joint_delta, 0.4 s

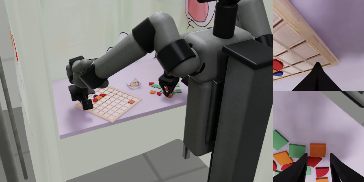R joints -49 29 -63 -79 -95 -69 -26, 419 -115 21, 0 0 -100, -52 85 0, 35. L joints -36 37 -37 -71 -115 -53 -12, 539 274 18, 36 -3 -93, 9 100 0, 0. Camera -724 656 867, 76 -40 -52, -46 -89 0

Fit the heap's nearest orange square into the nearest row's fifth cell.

R492499486506504513508501 L498494500509496495503500
